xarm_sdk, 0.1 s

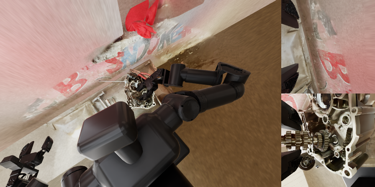R 206 -186 162, 10 70 -71, -89 38 25, 47. L 371 442 228, 74 -31 -59, -38 -92 1, 82. Camera 48 -71 1009, 18 -15 -97, -64 -77 0
right.set_servo_cartesian([205.7, -186.4, 162.4, 160.5, 41.6, -126.4])
right.set_gripper_position(483)
left.set_servo_cartesian([371.3, 442.3, 228.3, 179.4, -53.8, -21.8])
left.set_gripper_position(850)

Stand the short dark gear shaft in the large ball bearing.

right.set_servo_cartesian([195.9, -183.3, 163.8, 165.3, 47.1, -116.0])
right.set_gripper_position(26)
